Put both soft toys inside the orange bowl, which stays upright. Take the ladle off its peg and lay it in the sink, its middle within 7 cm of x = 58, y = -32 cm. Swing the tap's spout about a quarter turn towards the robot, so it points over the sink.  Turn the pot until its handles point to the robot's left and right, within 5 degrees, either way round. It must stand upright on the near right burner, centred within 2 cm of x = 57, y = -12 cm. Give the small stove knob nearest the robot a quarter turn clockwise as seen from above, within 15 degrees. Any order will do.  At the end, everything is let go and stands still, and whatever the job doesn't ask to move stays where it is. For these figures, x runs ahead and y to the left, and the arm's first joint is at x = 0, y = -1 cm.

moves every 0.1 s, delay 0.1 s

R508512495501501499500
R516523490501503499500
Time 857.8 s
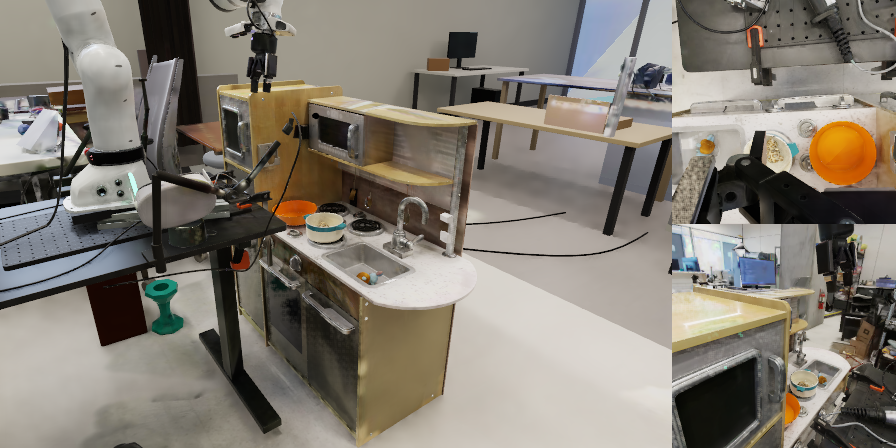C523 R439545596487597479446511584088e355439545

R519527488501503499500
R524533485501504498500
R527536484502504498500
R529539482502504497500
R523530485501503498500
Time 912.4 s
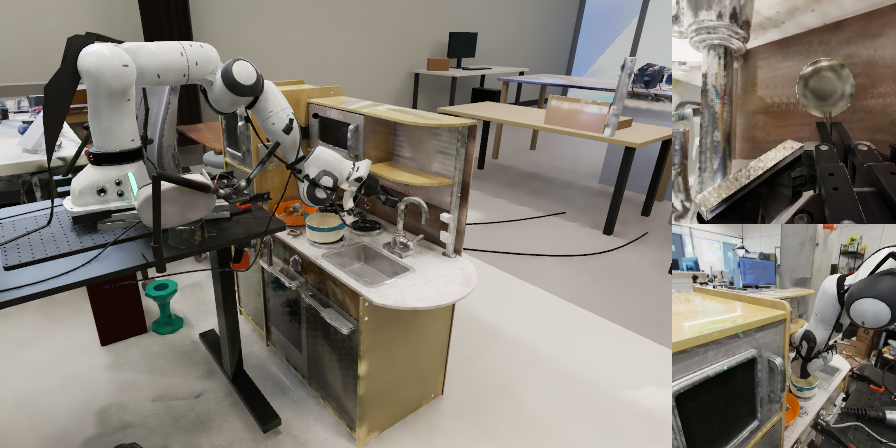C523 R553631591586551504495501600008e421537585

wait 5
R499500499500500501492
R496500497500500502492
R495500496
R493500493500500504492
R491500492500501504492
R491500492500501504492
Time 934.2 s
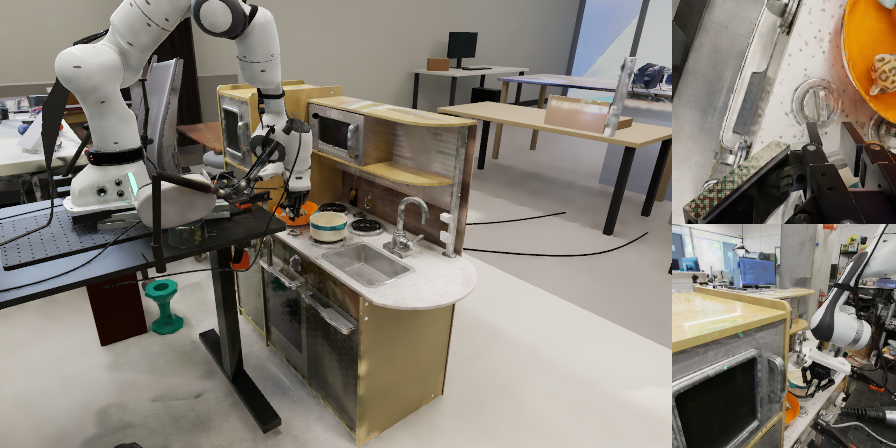C523 R461643598490593535555476580021e426485544

R503507507502496497500
R503506507502496497500
R504503506501497497500
R504501505501497497500
R505498504501497496500
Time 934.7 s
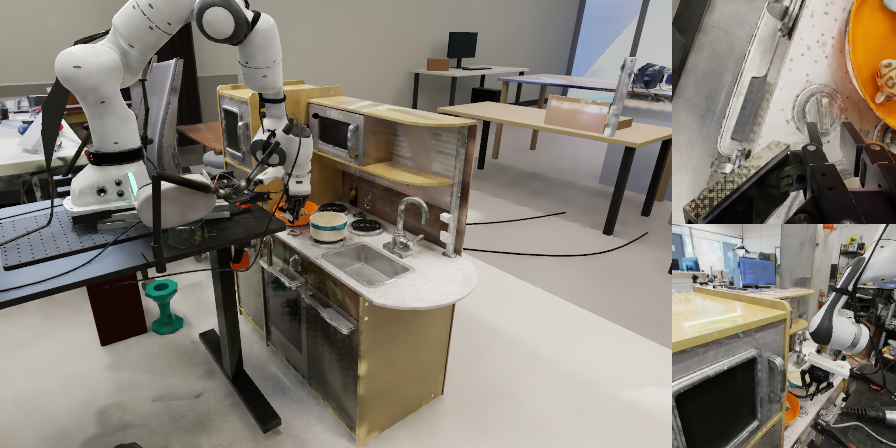C523 R461646599489593536554476580021e428488543

R505497503501497496500
R504497503501497496500
R504497503501497496500
R503498503501498497500
R502498501
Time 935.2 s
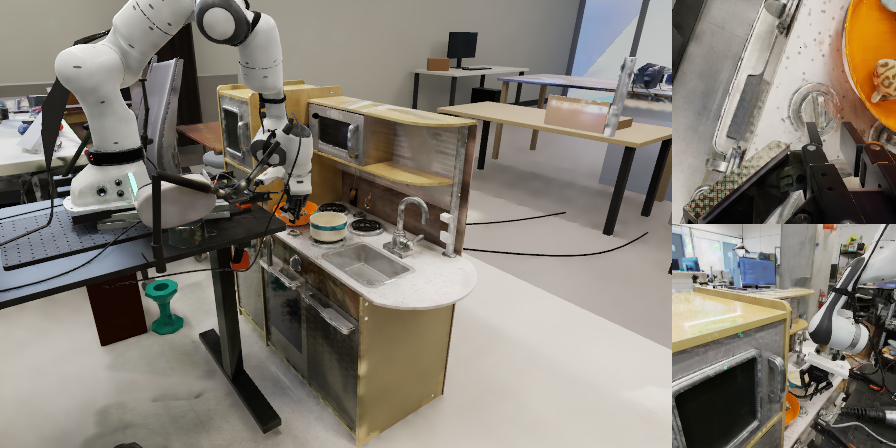C523 R461646600490593536552474581021e428488543

hold
hold
hold
R498500499
R498500499
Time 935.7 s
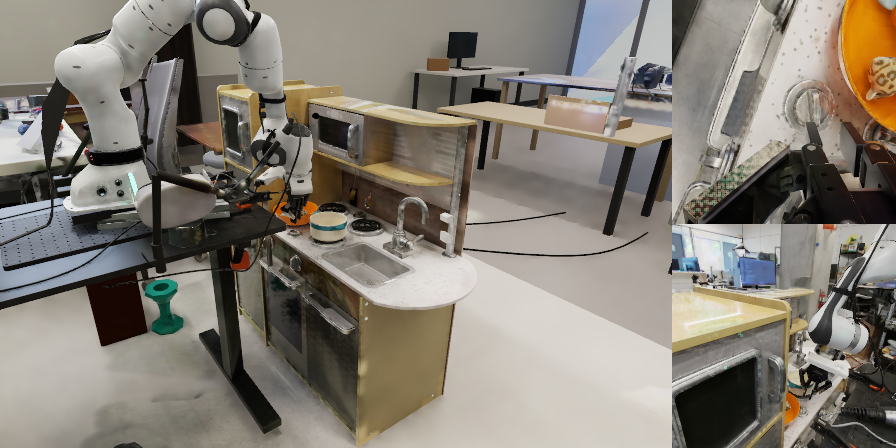C523 R462646600491593536551473581021e428488543

R498500500
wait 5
R500502501
R499504503499499499500
R499507504
R498509506
R498511507
R499512507499499499500
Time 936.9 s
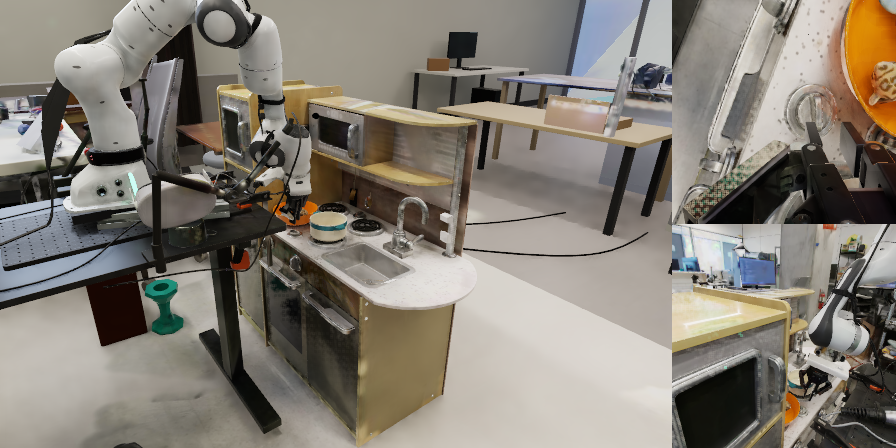C523 R461647601491593536551473582021e428489543

R501512507
R502510506
R504511505
R505512505
R506513505
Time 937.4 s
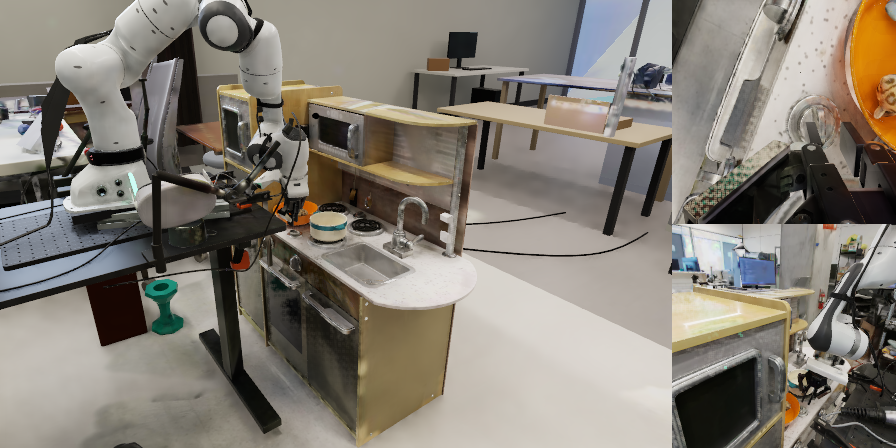C523 R459649603491593536550473582021e429491544

R506515505
R505516505499499499500
R505516505
R505516505
R506514504
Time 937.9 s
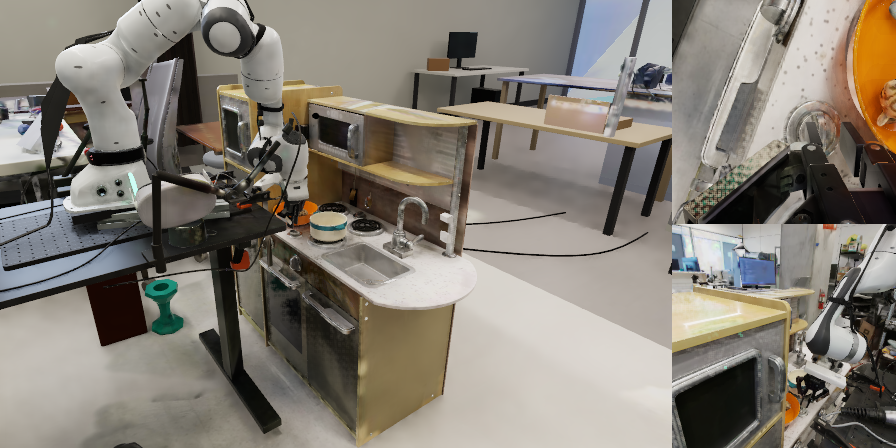C523 R459652604492593537550472582021e430494545

R506512502
R507511501
R507510500
R506509499
R506509499
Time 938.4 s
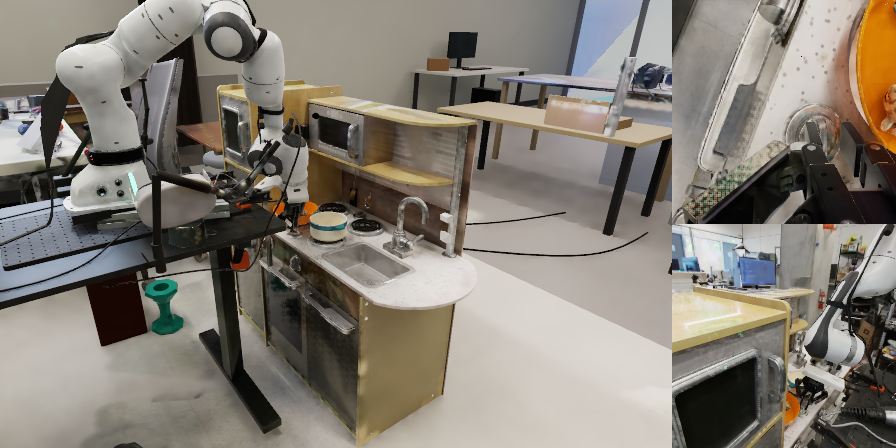C523 R459654605492593537550472582021e431496546

R506509500
R506509500
R506509500
R506509500
R505510499
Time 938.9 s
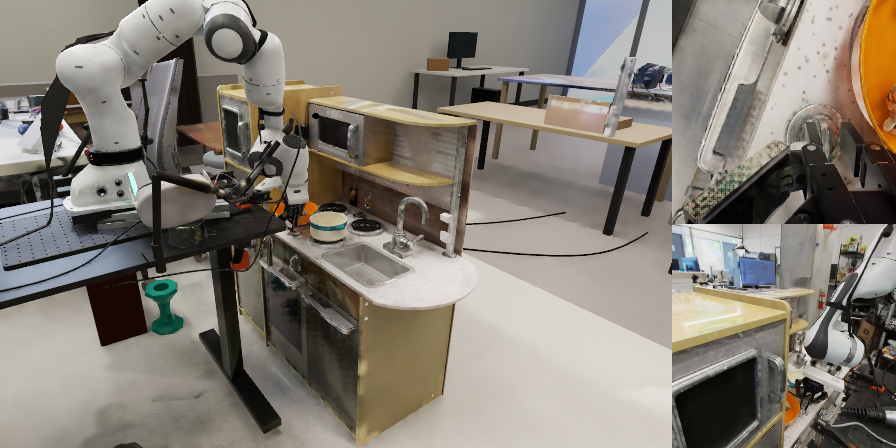C523 R459655605492593537550472582021e431497546

R505510499
R505510499
R506509500
R506508500
R506507500
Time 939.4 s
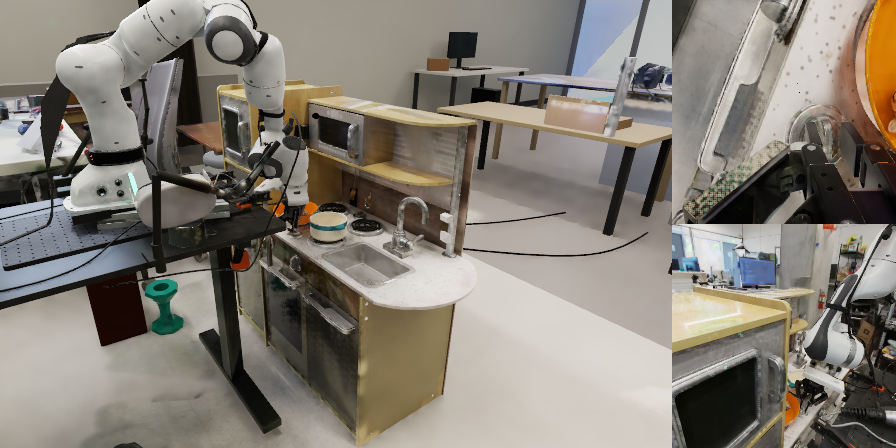C523 R459656605492593537550472582021e432498546

R506506500
R505506499
R504506500
R503504500
R500500500
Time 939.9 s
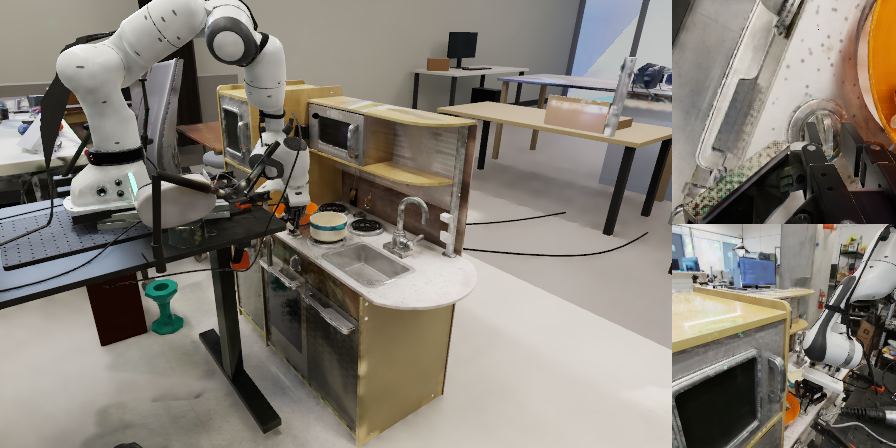C523 R460657605492593536549472583021e432499547

R500500500
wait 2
R498500500
R497500500
R497500500
R496501501497507503500
R495502501495515505500
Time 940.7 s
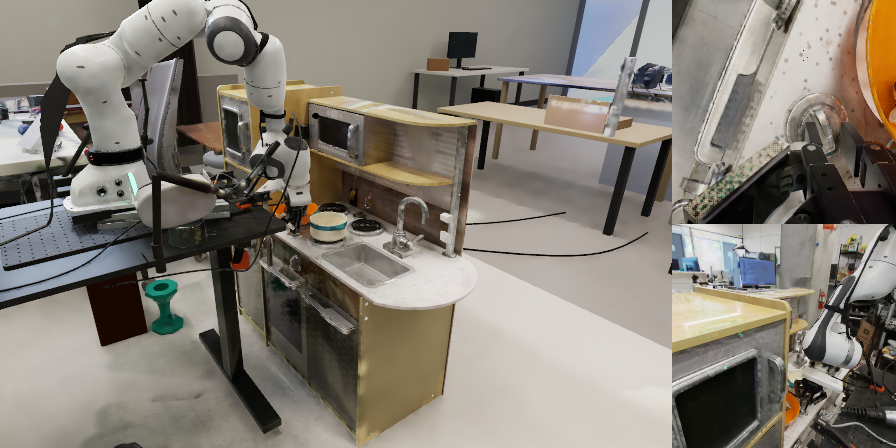C523 R461657605493593535549472583021e432499548

R495502501492522506494
R495502501491525507494
R496502502491527506494
R497502503492528506500
R498502500493528505500
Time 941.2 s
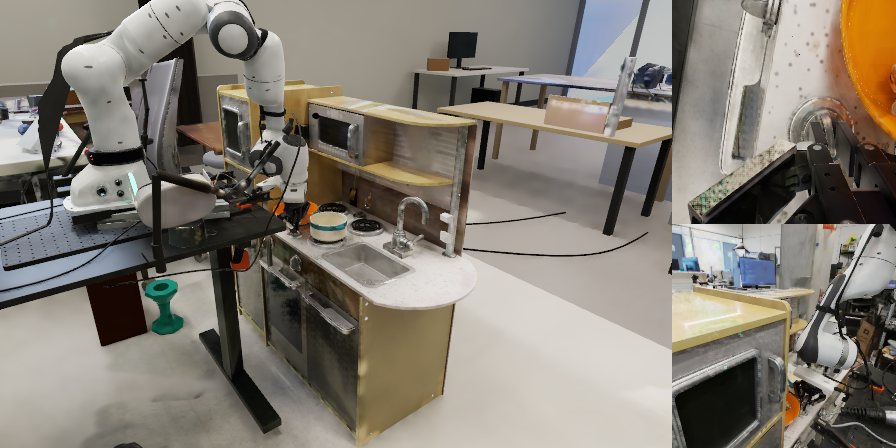C523 R460657605494595529569483570014e430497557

R500502498493528505500
R501502496494529504500
R500502495494529504500
R500502495495529504500
R499502495496529504500
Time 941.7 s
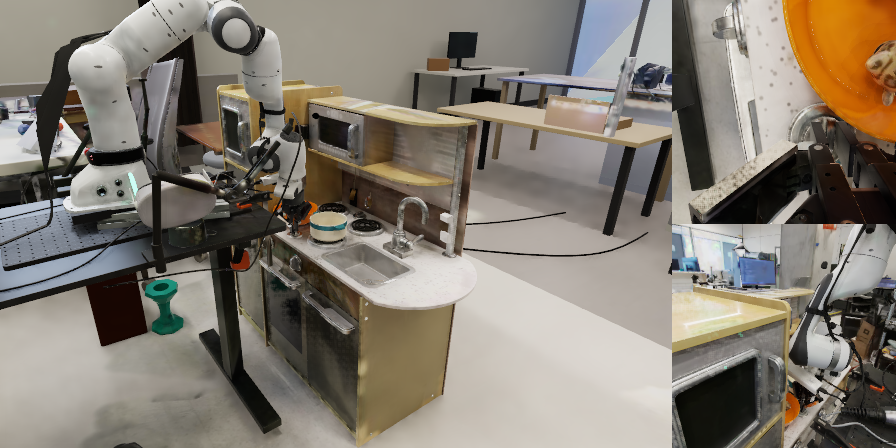C523 R460658606497597524589492546014e427495567

R498502495497529504500
R498502495497529504500
R498502494498529504500
R497502495498529503500
R497501495499529503500
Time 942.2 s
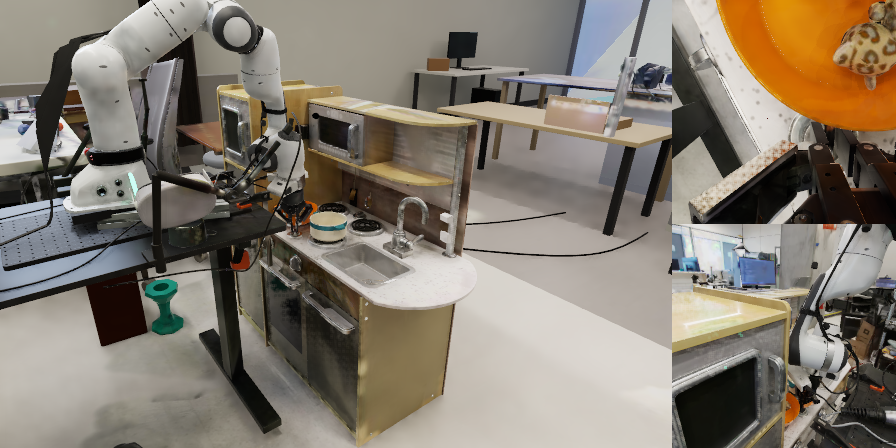C523 R461658606500598521599497515014e425495571

R497501496500529503500
R498501497501529503500
R498501498502529503500
R497501499503529504500
R497500499504529504500
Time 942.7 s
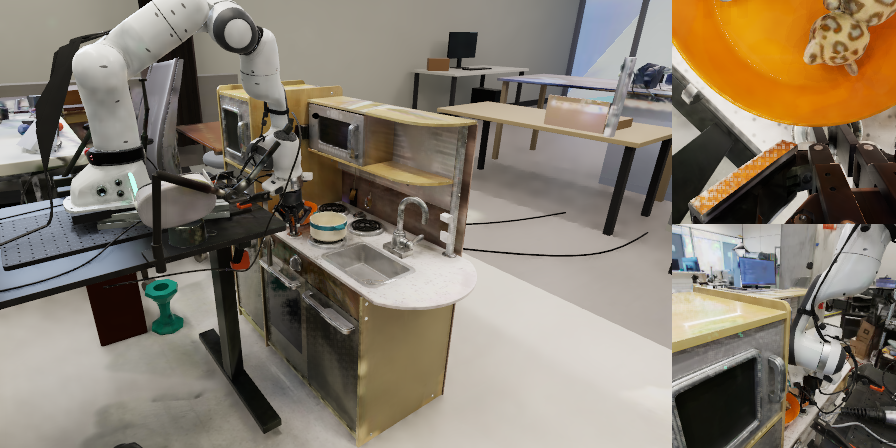C523 R460658605504598520599500484014e425496571

R497500499505530505500
R497500499506530505500
R497500499505522504500
R497500499504515503500
R496500499502509502500
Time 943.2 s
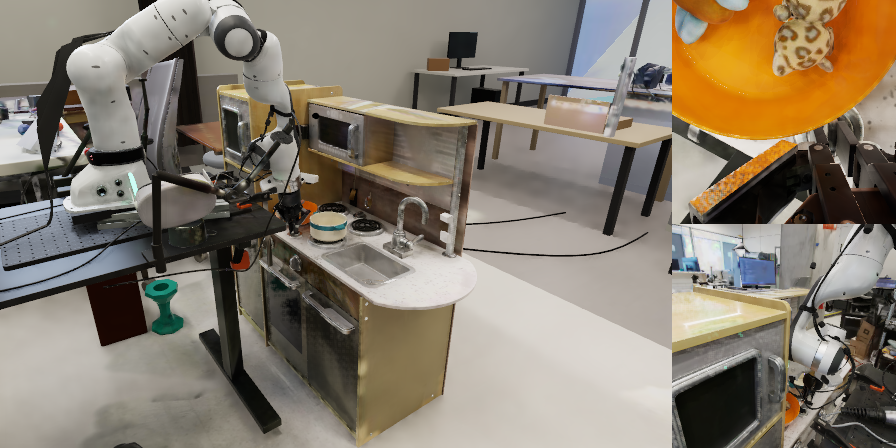C523 R461658605506597523590505457014e428498565

R496500499501507501500
R496500499500506501500
R496500499500505501500
R496500499501504501500
R497500500
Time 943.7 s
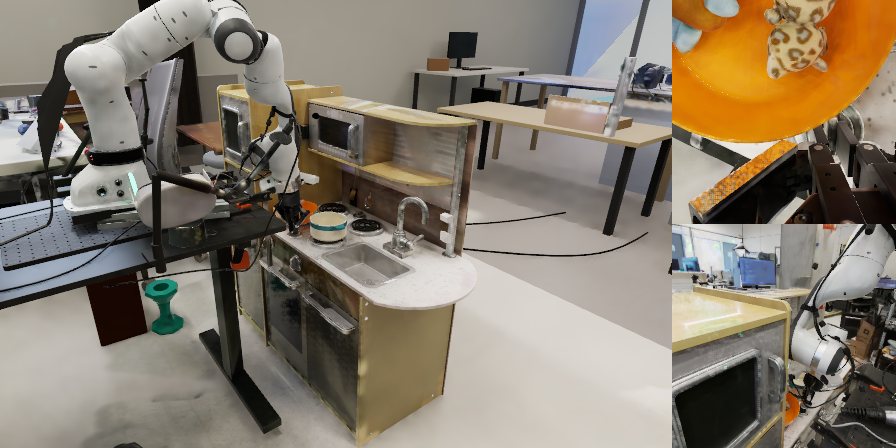C523 R461658605507597524587505452014e429499562

R497500500
R497500500
R497500500
R497500500
R497500500
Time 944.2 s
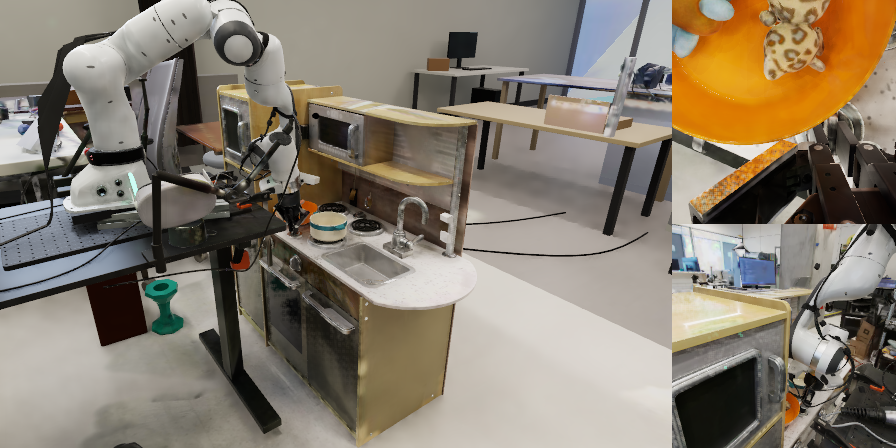C523 R461658605507597525586506449014e429498561

R497500500
R497500500
R497500500
R497500500
R497500500
R497498500
R498495500
R497479497
R496463494
R496445491498496500506
R498430491497493500506
R503435492495487499509
R506442496493484498500
R506456498491481497508
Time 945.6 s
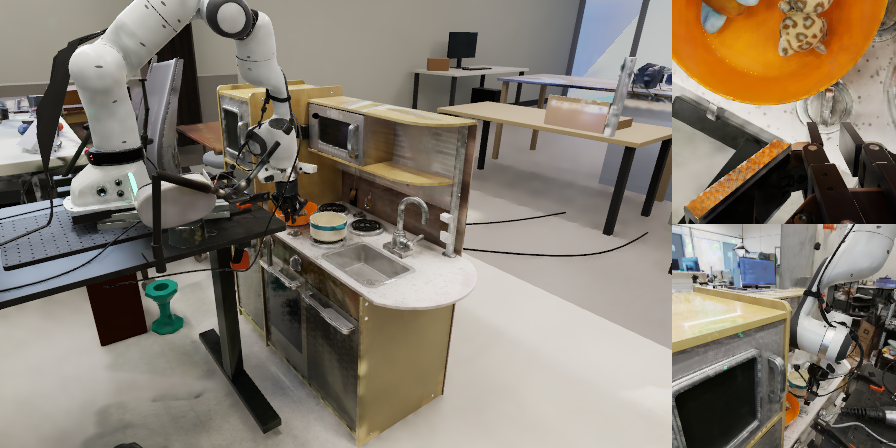C523 R459646602504598522591505458022e422485568

R505469497490479498500
R506477495490479498507
R508480494490479498500
R511478494492478498506
R513475494493478499500
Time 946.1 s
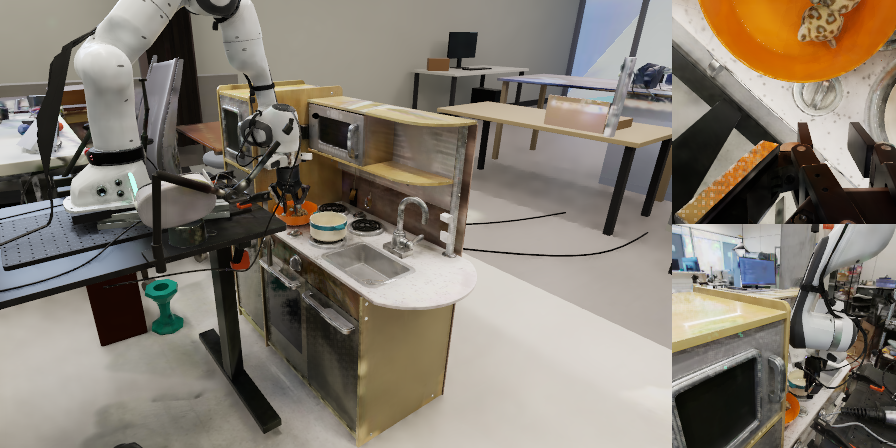C523 R459639601502599510599499486032e410477582

R515471493494477499500
R517468492495476499500
R517466490496475500500
R517464489497474501500
R518462488498474501500
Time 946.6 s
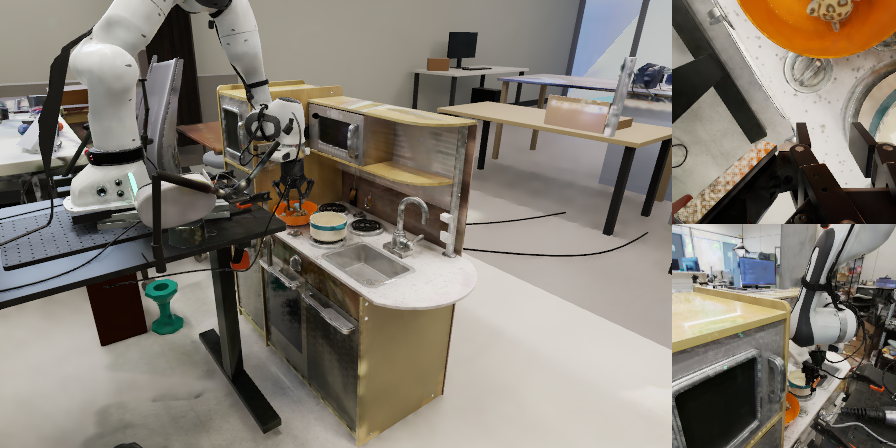C523 R463634597501600502599499515034e405474585

R519460487499474501500
R517463489500478501500
R514466491500481501500
R510473494501488501500
R507479497501493500500
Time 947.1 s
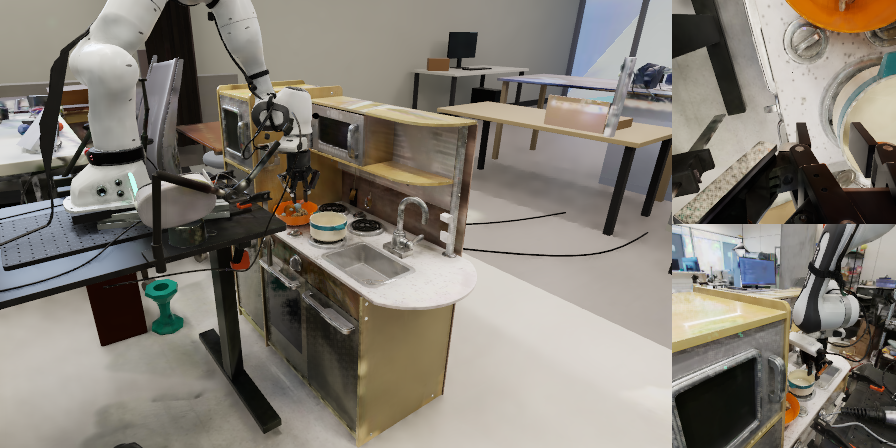C523 R467627593500600499591501542034e403469582

R506483498501496500500
R505485499
R506485499
R507485500
R506486500
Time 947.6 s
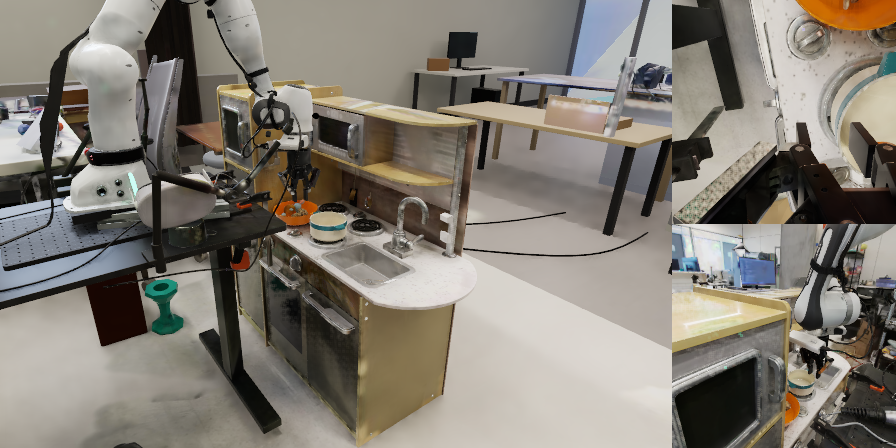C523 R468625592499600499589501545034e402468581

R504489500
R502494499
hold
R499502499
R499504500
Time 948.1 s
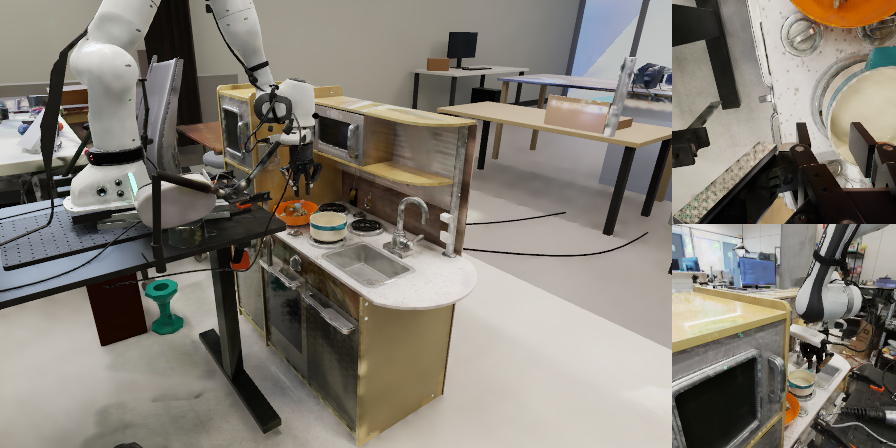C523 R469621592500600500589500546034e401465579

R500503501
R501503501
R501503502
R501503502
R501503502
R501503502
R501503501
R502502501
R502502501
R503501501
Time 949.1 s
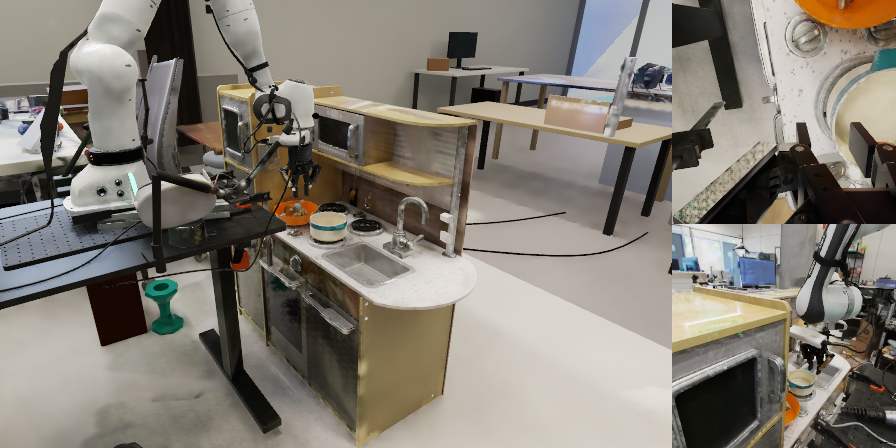C523 R468622592499600500589501546034e401466579

R503500501
R503500501
R503500501
R502500501
hold
hold
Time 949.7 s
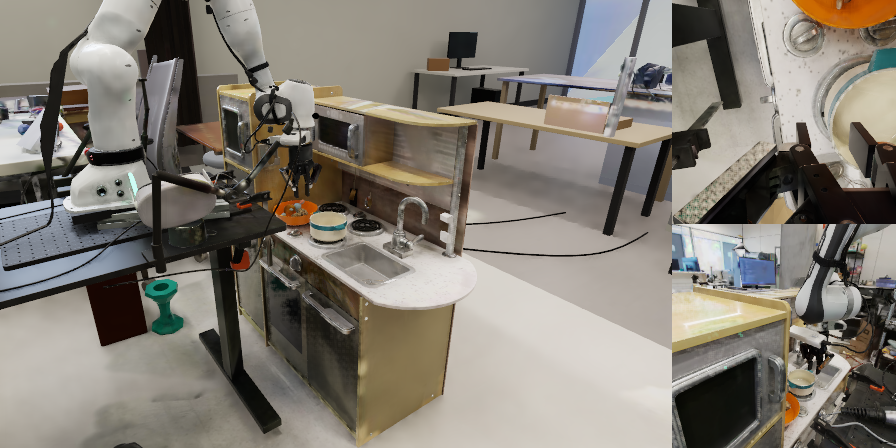C523 R469622592499600500589501546034e402466579

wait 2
R501500499e500500500
R502500499e501501500
R504501498501499500500e502502500
R507502496501498500500e504503500
R510503494501496501500e506505500
R513503492502494501500e507506499
R515504491502493501500e509508499
R517505490503492502500e511509498
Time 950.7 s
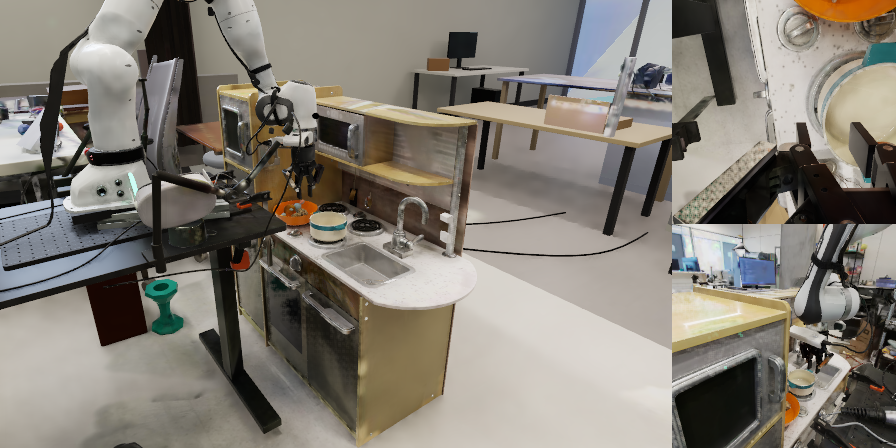C523 R472623591500600501587499549034e403467579

R519505490503490502500e512510497
R520506489504489502500e514511496
R522506489505488502500e514512496
R523507488505487502500e515513496
R525507488506486502500e516514496
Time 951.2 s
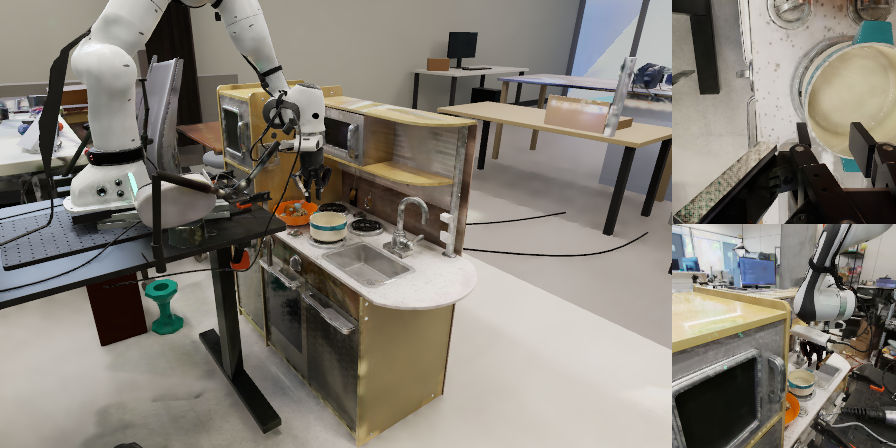C523 R479624587501600503581497559034e406471579

R527507488506485502500e517516495
R528508488507484501500e518517494
R530508487507484500500e518518494
R531509487508483499500e519519493
R532509487508482498500e519520493
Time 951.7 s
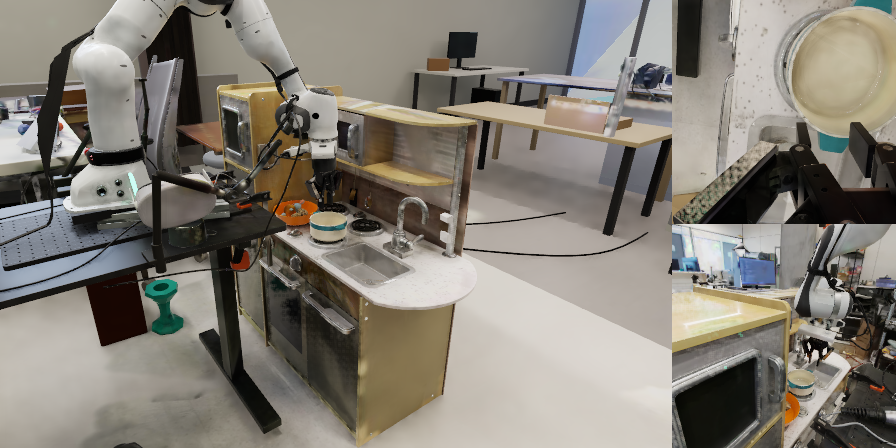C523 R489626582502600509569492572034e411476578

R533509487508481497500e519521492
R535509487508480496500e519522492
R536509488509479495500e519523491
R537509488509478493500e519524490
R538508487509478492500e519524489
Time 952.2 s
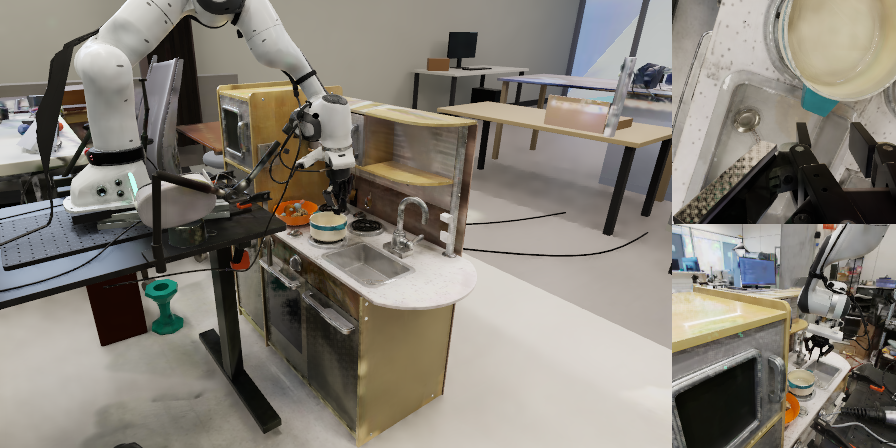C523 R500629577505598517550483585034e417482576

R539508487508477491500e518524488
R539507487508477489500e518525487
R540507487508477488500e517525487
R540506487508477487500e517526486
R541506487507477486500e516526486
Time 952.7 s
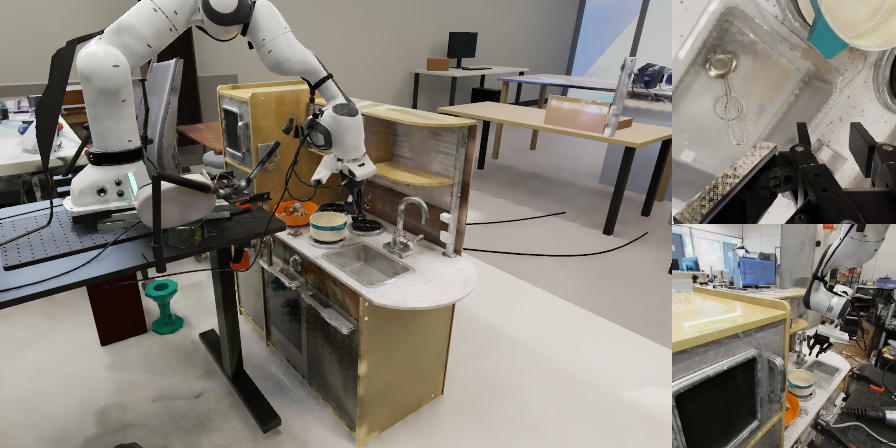C523 R513631571511596527523471593034e423490573

R541505487506477484500e516526485
R541504488505477483500e515526485
R540503488505477482500e514526484
R540502488504477482500e513526484
R539501487503478481500e512526483
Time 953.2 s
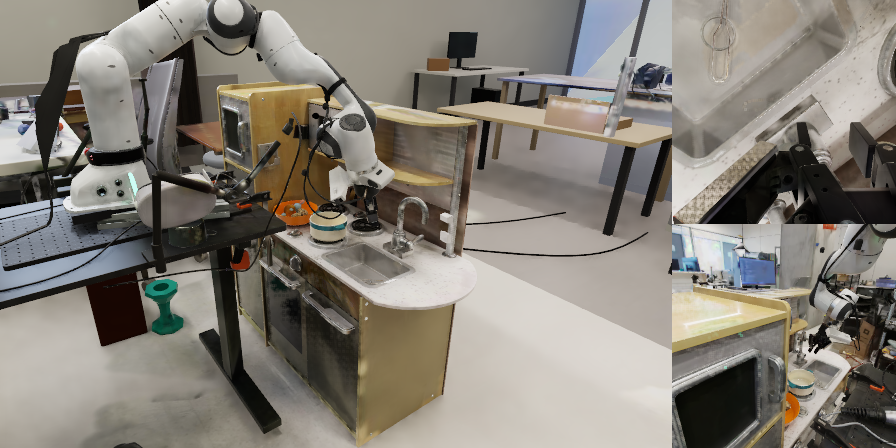C523 R526633566521591536491465593034e427498568

R539500487502478481500e512526483
R538500488502479480500e511525483
R536499488501480480500e510525483
R535498489501481480500e509524483
R533497489500482480500e508523484
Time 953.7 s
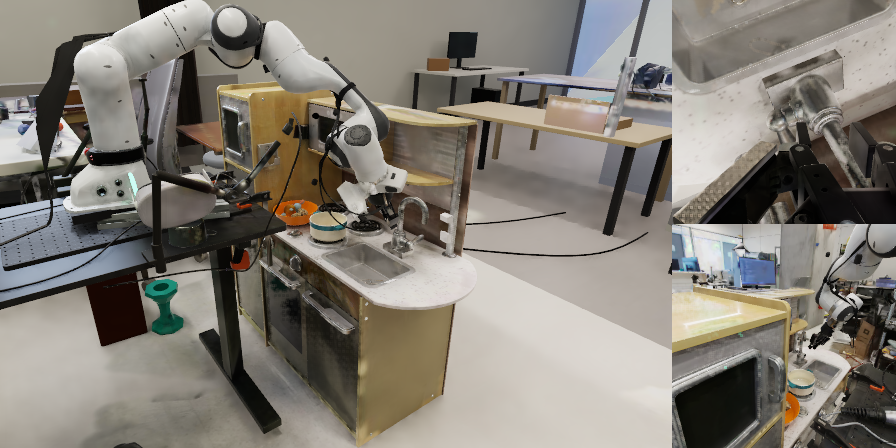C523 R538633561532585543461470587034e431505564

R532496489500483481500e507522484
R530496489499484481500e507521484
R528496490499485482500e506520485
R526496491499486483500e505519485
R524495491499487484500e505518486
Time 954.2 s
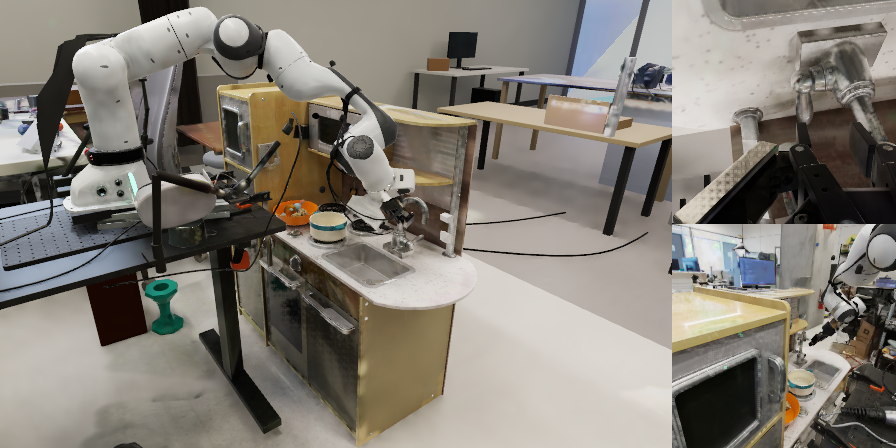C523 R547632558540578548440483578034e432511560

R522495492499488485500e504516487
R520495492499490486500e503515488
R518495493499491487500e503513489
R515495494499493489500e502511490
R513495495500494491500e502509491
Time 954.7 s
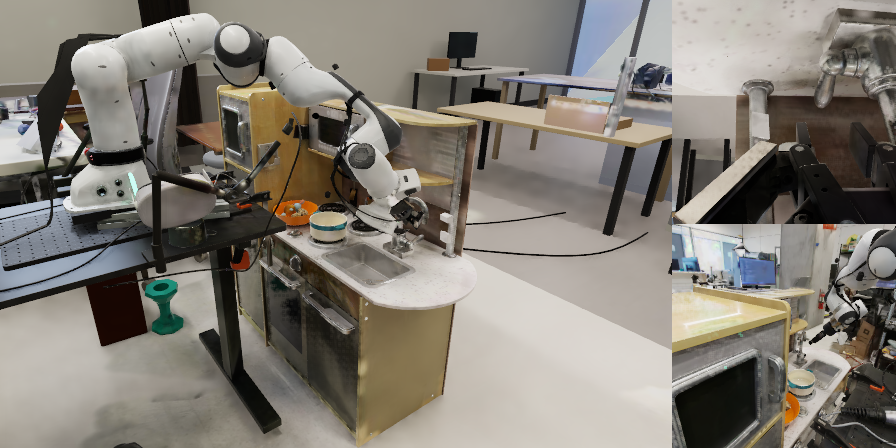C523 R553631556546573550430495571034e433516557

R510495496501496494500e502507492
R508496496501497495500e502505493
R507496496501498496500
R506496496501498497500
R506496496501498497500
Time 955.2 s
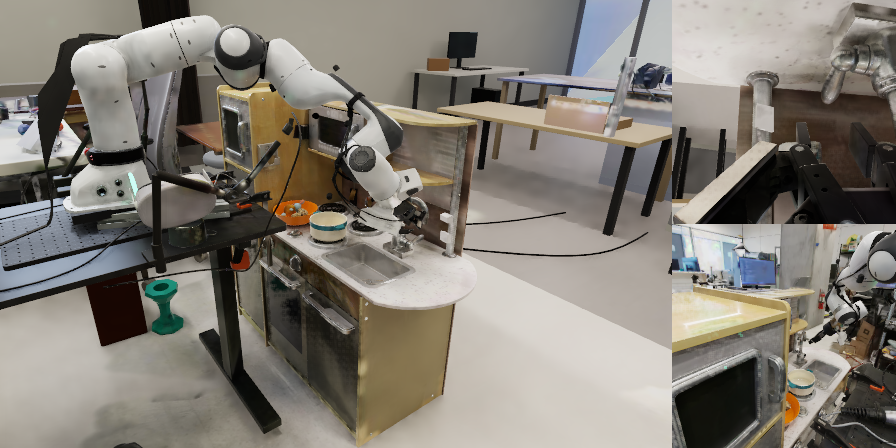C523 R554631556548571551427499569034e434517556

R505496496501498497500
R504497496
R503498497
hold
hold
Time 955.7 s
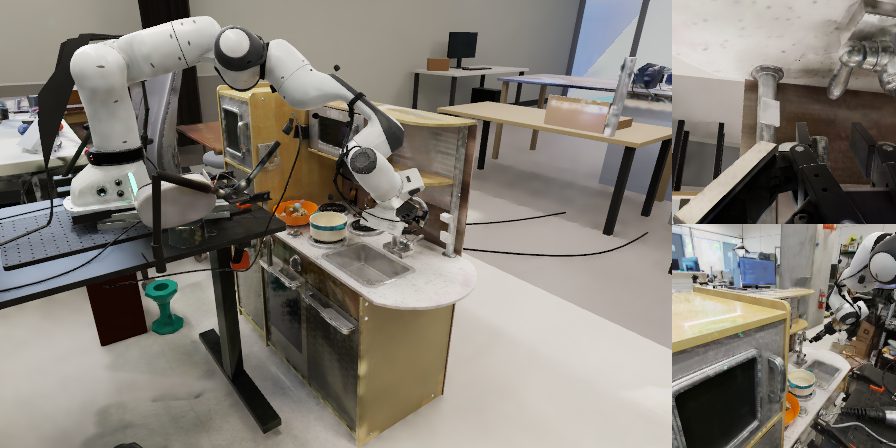C523 R556630554549570552426501568034e434518555

R500500502
R499500502
R499500502
hold
hold
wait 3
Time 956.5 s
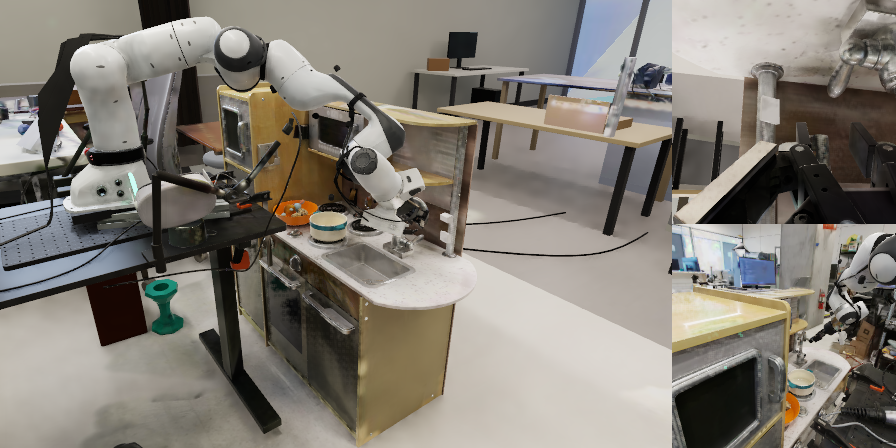C523 R556630555549570553426501567034e434518555

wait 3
R505501505
R509502510
R513503513
R513504513
R514505510
R513505507
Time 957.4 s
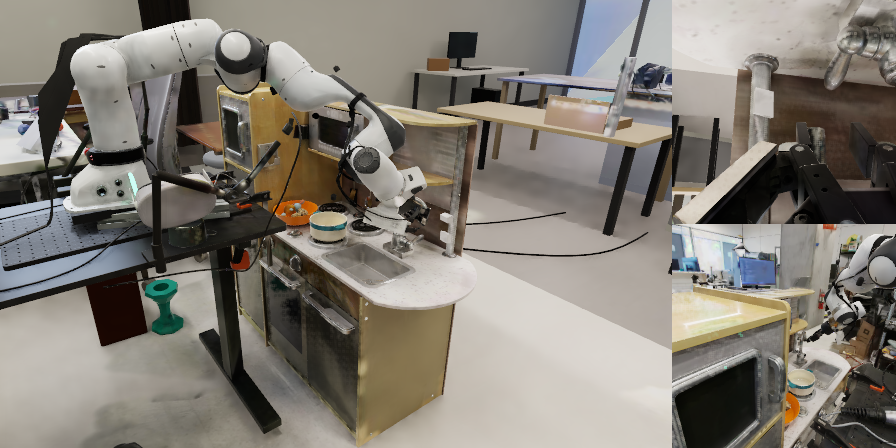C523 R558630559548569554425501566034e434520556

R513505506
R512504505
R512504505
R512504505
R510504503
